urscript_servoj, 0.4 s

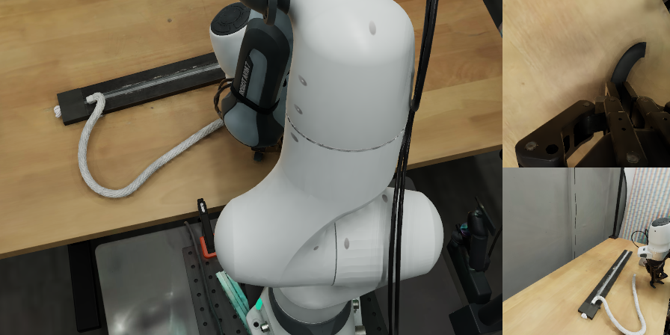R joints -9 16 3 -157 -49 161 -17, 320 -32 11, -14 -21 -97, -85 53 0, 11. Camera -219 135 1057, 43 -9 -90, -20 -98 0
servoj([-0.1557, 0.2880, 0.0450, -2.7365, -0.8529, 2.8066, -0.2951])
rq_move(223)

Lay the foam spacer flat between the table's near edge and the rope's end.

servoj([-0.1532, 0.2931, 0.0413, -2.7317, -0.8568, 2.8021, -0.2924])
rq_move(254)
